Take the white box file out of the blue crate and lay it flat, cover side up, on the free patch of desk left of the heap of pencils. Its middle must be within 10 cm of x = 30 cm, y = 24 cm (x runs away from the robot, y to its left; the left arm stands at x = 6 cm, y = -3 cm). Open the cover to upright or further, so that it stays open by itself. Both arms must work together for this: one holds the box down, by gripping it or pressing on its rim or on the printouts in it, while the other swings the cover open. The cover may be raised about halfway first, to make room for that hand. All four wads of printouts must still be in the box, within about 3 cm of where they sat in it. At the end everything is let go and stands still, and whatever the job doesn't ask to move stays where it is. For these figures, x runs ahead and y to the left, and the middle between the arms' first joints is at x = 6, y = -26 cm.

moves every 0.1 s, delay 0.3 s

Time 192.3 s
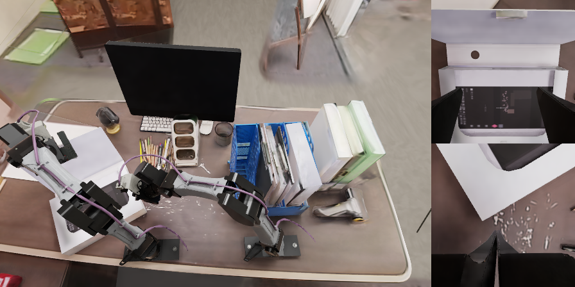C558 R427723324429570494497506600000 L356687350469581550584499554087

R498453504504498510500 L503490494
R497453505504498511500 L502490494
R496452505505498511500 L502490495
R496456505504498510500 L501494497
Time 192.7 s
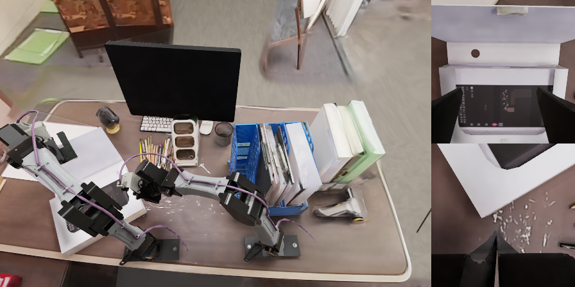C558 R428722325429571494497506600000 L356686349469581550584499554087

R496465503503498508500 L500498499
R496478502502499505500
R497489502501500503500
R498495501
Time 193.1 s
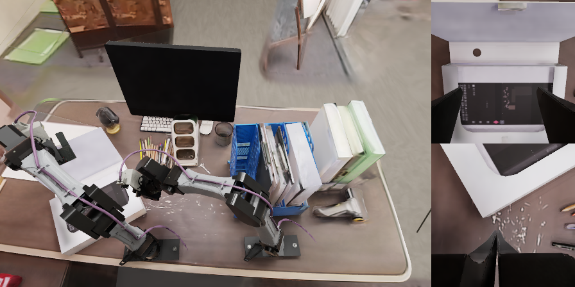C558 R427714326425566494496504600000 L357684348468580552585499553087

R498497501
R498497501
R499498501
hold
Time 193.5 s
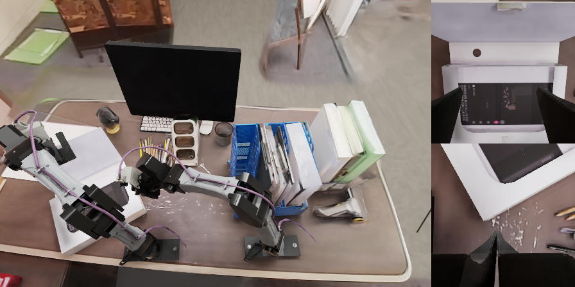C558 R427711326423564494495503600000 L357684348468579552585499553087

hold
hold
hold
hold
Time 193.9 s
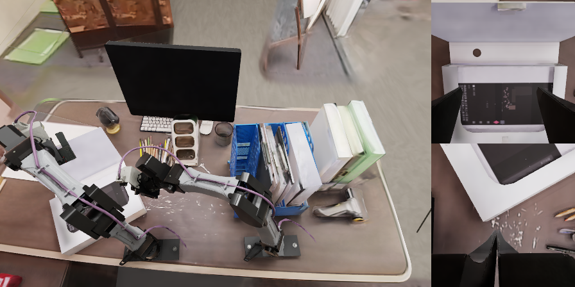C558 R426710326423564494495503600000 L357684348468579552585499553087

hold
hold
hold
hold
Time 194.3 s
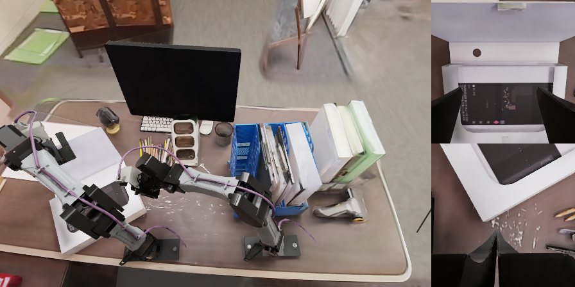C558 R426710326423563494495502600000 L357684348468579552585499553087

hold
hold
hold
hold
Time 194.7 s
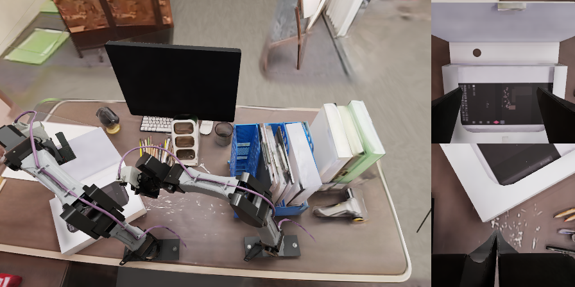C558 R426710326423563495495502600000 L357684348468579552585499553087

done
